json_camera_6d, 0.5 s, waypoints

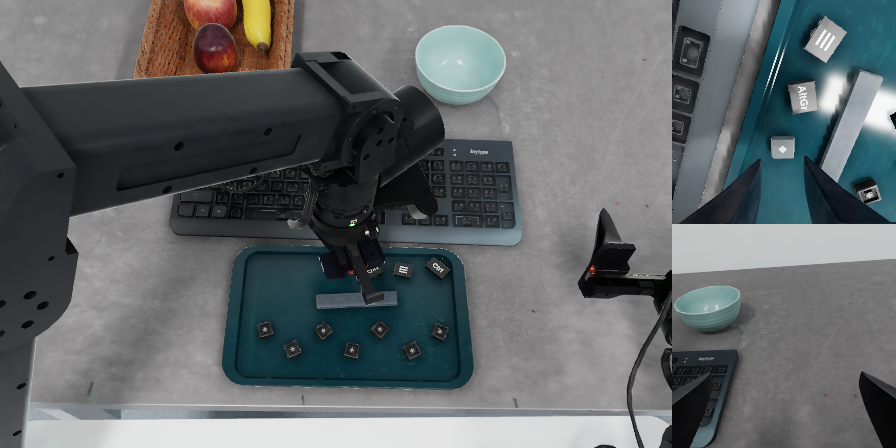R 307 0 567, -1 -73 68, 100 4 5, 88. L 4 37 639, -1 48 88, 31 83 -46, 22. Camera 623, 0 -48 -87
{"right": {"position": [0.307, 0.000, 0.567], "rotation": [0.066, -0.680, -0.730, 0.998, 0.040, 0.052], "gripper": 0.088}, "left": {"position": [0.004, 0.037, 0.639], "rotation": [0.950, -0.270, 0.155, 0.311, 0.834, -0.456], "gripper": 0.022}}

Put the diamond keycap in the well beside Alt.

{"right": {"position": [0.307, 0.000, 0.567], "rotation": [0.066, -0.680, -0.730, 0.998, 0.041, 0.052], "gripper": 0.088}, "left": {"position": [0.003, 0.048, 0.659], "rotation": [0.950, -0.267, 0.160, 0.311, 0.832, -0.459], "gripper": 0.023}}
